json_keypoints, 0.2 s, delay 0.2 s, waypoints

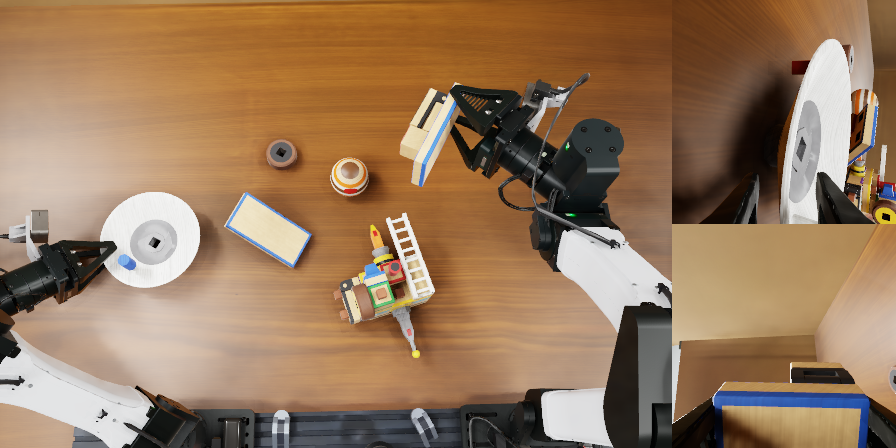R 412 -136 227, 68 72 -9, -7 -6 -100, 64. L 271 385 46, 54 -73 -42, 14 -42 90, 29. Camera 33 30 903, 31 0 -95, -2 -100 0
{"right": {"points": [329.9, -222.9, 238.0, 415.0, -133.7, 268.7, 409.0, -138.4, 185.4]}, "left": {"points": [206.4, 472.7, 96.7, 274.2, 375.0, 67.6, 267.5, 395.7, 23.7]}}

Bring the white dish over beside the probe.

{"right": {"points": [329.3, -222.6, 238.0, 413.9, -133.6, 263.4, 408.7, -137.6, 191.4]}, "left": {"points": [197.5, 499.5, 161.1, 262.6, 399.1, 130.4, 262.0, 430.7, 81.3]}}
